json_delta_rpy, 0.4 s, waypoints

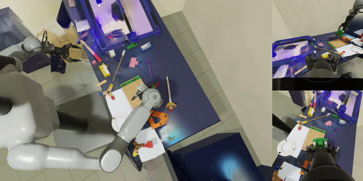R 619 -48 168, 3 35 -94, 89 42 19, 74. L 305 338 209, 80 -20 -56, -26 -96 -4, 89. Camera 461 -308 1344, 9 23 -97, 93 -36 0

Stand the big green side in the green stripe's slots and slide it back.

{"right": {"position": {"x": -46.5, "y": 100.8, "z": -31.9}, "rotation": {"roll": 16.4, "pitch": 15.0, "yaw": -10.2}, "grip": 0.37}}
